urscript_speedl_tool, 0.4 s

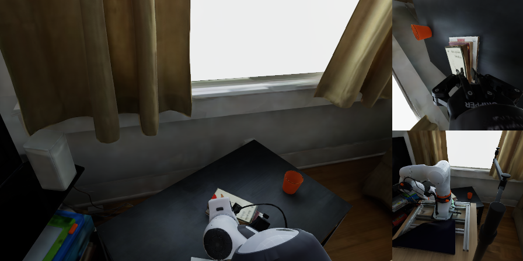R 169 790 532, 26 69 67, -51 69 -51, 28. Camera 863, 3 60 80, 100 -6 0

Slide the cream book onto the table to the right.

speedl(in_tool([0.004, 0.008, 0.024, 0.00, 0.00, 0.00]), a=5)
rq_move(175)
